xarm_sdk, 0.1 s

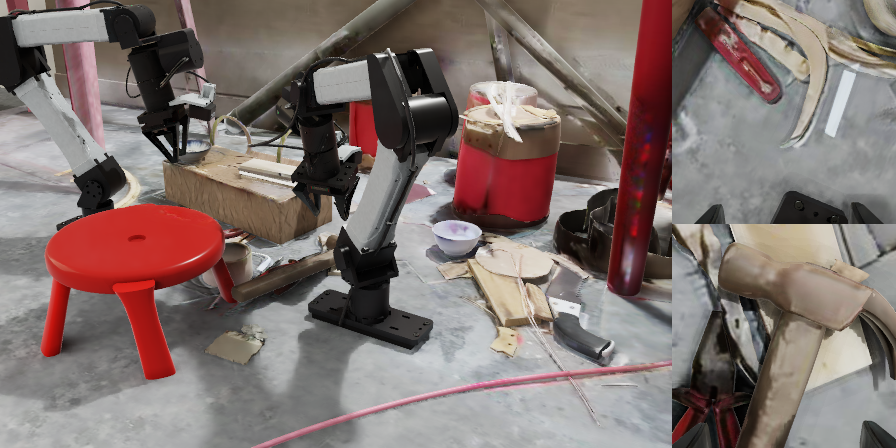R 128 -157 121, 30 3 -95, 11 -99 1, 54. L 67 146 196, 11 -22 -97, -91 -42 0, 44. Camera -866 -771 603, 78 48 -40, 52 -85 0
right.set_servo_cartesian([128.3, -156.9, 120.7, 179.7, -17.3, 6.6])
right.set_gripper_position(463)
left.set_servo_cartesian([66.8, 145.9, 196.0, -179.9, -14.2, -64.9])
left.set_gripper_position(380)

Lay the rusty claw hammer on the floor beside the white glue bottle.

right.set_servo_cartesian([128.3, -157.0, 120.4, 179.6, -17.2, 6.6])
right.set_gripper_position(461)
left.set_servo_cartesian([66.8, 146.0, 196.1, -179.9, -14.2, -64.9])
left.set_gripper_position(382)
